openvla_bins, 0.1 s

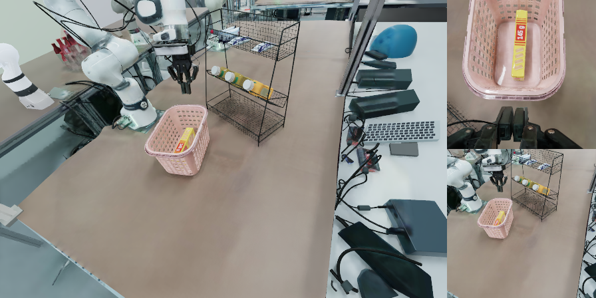R -162 -256 818, 5 86 51, -98 -6 20, 0. Camera 655, -12 -65 -75

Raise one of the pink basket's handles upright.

130 135 137 128 128 129 1
